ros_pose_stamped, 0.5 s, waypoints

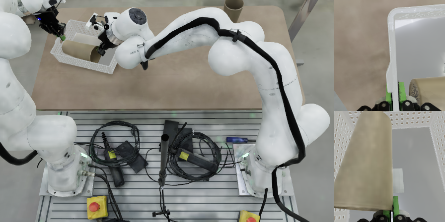R 473 304 54, 19 63 -76, 95 -30 -1, 6. L 532 486 67, -4 -14 -99, -26 -95 15, 11. Camera -292 -29 997, 43 2 -90, 1 -100 -2
right_pose: {position: {x: 0.4729, y: 0.3038, z: 0.0542}, orientation: {x: -0.757, y: -0.552, z: -0.279, w: 0.210}}
right_gripper: {position: 0.0064}
left_pose: {position: {x: 0.5318, y: 0.4863, z: 0.0667}, orientation: {x: 0.988, y: -0.135, z: -0.009, w: 0.074}}
left_gripper: {position: 0.0112}

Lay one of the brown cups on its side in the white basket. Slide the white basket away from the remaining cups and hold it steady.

right_pose: {position: {x: 0.4766, y: 0.3143, z: 0.0368}, orientation: {x: -0.757, y: -0.552, z: -0.279, w: 0.210}}
right_gripper: {position: 0.0000}
left_pose: {position: {x: 0.5326, y: 0.4863, z: 0.0670}, orientation: {x: 0.988, y: -0.136, z: -0.010, w: 0.073}}
left_gripper: {position: 0.0002}
